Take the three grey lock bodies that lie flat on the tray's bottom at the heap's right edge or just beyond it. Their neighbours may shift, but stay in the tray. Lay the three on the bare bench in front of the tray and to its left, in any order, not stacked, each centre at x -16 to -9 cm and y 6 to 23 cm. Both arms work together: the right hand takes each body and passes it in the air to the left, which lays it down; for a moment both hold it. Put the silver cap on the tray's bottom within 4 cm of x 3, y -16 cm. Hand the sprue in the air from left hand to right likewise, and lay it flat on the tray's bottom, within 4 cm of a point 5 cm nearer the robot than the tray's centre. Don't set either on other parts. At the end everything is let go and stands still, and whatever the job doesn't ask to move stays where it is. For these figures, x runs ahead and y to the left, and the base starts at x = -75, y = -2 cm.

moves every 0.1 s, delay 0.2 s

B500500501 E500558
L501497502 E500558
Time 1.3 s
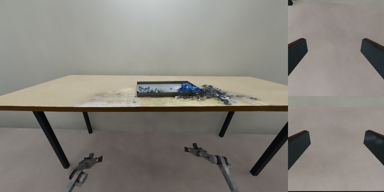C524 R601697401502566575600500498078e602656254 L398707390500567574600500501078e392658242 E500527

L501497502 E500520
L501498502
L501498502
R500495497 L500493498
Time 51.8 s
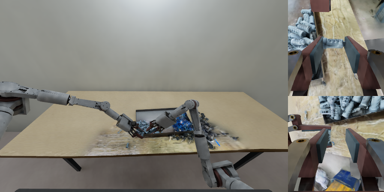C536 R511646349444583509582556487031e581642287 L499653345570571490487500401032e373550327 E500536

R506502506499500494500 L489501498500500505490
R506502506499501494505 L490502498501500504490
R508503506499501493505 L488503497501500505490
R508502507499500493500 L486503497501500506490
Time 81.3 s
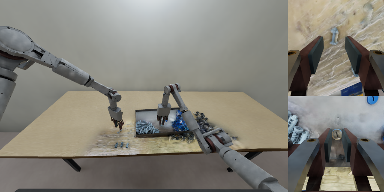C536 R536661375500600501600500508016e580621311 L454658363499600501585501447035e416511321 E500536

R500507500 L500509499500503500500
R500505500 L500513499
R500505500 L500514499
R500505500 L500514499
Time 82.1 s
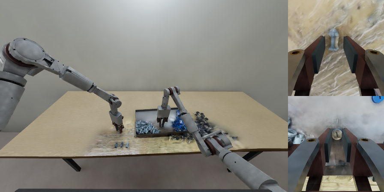C536 R537666375500600501600500508016e579623309 L454667363500600501581501442029e417517325 E500536

R500502500 L500503500
R500501500500500500514 L500501500500500500480
R500500500500500500512 L500500500500500500480
R500500500500500500509 L500500500500500500487
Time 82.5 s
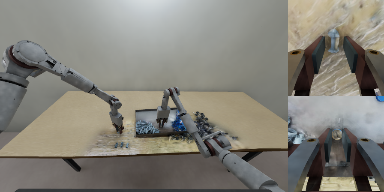C536 R536667375499600501600501508018e579623309 L454669363500600501582501442023e417518325 E500536

L500500500500500500494
L500500500500500500494
L500500500500500500494
R500494500501499501500 L500494500
R500488500501497501500 L500489500
R501487500501497501500 L500488500
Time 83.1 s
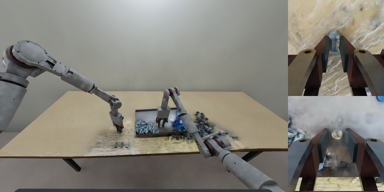C536 R536667375499600501600501509026e579623309 L454668363500600501582501442015e417517325 E500536

R501491500503497502500 L501487500
R500494500504496503500 L500486500
R500496499503495503500 L500485501
R500496499503495502500 L500485501
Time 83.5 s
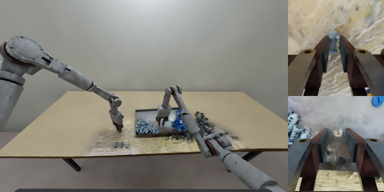C536 R536662374496600505599503515026e580624308 L454663363499600501581501442015e416515323 E500536

R501496499503495502500e501507493 L501486500
R501496499503495503507e501507492 L506488501499500498490
R499497498503495503507 L510490502
R499497499503495503505 L511491502499499498490
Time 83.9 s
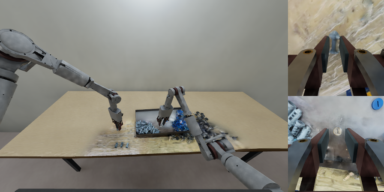C536 R536661374492599508597506522027e582627306 L455658363500600500581500442015e415512322 E500536

R500497499503496502500 L511491501499499497490
R501497499503496502500 L511491502499499497490
R501498499503496502500 L508493501
R501499499502497502500 L509496501499499498490
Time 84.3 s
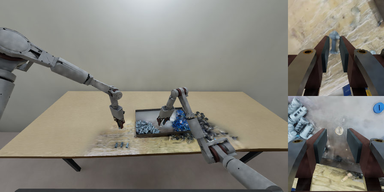C536 R536659374488598512595508530032e584629304 L459654363503600499582497443015e412511322 E500536

R500498500503496502500 L513497502499498497490
R500497500503495502500 L514498502499498497490
R501497499503495502500 L514497501498499497490
R501497499503496502500 L514497501498499497490
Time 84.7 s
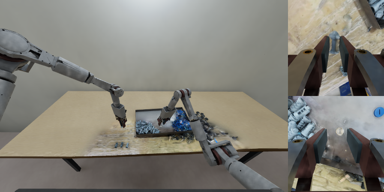C536 R536659373484597516593510536032e586631302 L464652364507600498583493445015e412512322 E500536

R501498499502497502500 L512498501499499497490
R500498499502496502506 L512499501499499497490e492509505
R500497499503495503506 L514499502499498497490e491512506
R501497499503496503500 L515499501498498496490
